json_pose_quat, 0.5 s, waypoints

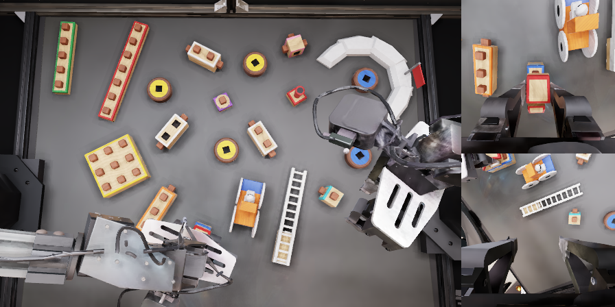R 2 -171 256, -20 28 -94, 76 -56 -32, 50. L -59 56 86, 0 -3 -100, -39 -92 2, 31. Camera 3 0 712, 14 0 -99, 0 -100 0
{"right": {"position": [0.002, -0.171, 0.256], "rotation": [0.170, -0.882, -0.438, 0.028], "gripper": 0.050}, "left": {"position": [-0.059, 0.056, 0.086], "rotation": [0.013, 0.980, -0.197, 0.004], "gripper": 0.031}}

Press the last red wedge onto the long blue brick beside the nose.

{"left": {"position": [-0.058, 0.058, 0.072], "rotation": [-0.003, 0.981, -0.194, 0.001], "gripper": 0.000}}
